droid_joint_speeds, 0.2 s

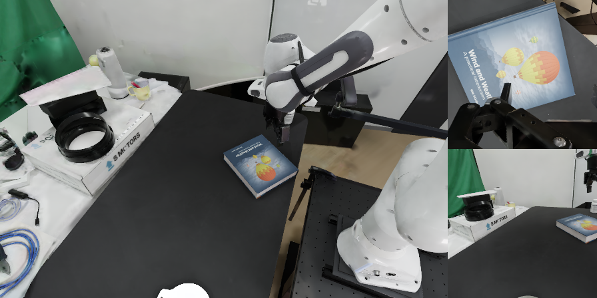R joints -7 -8 -26 -148 -7 137 -65, 342 -229 215, -9 2 -100, -60 80 7, 84. Camera 282 406 842, 24 -62 -75, -93 -36 0

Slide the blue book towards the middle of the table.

[-0.04, 0.31, -0.16, 0.06, 0.21, 0.26, -0.57, 0.00]
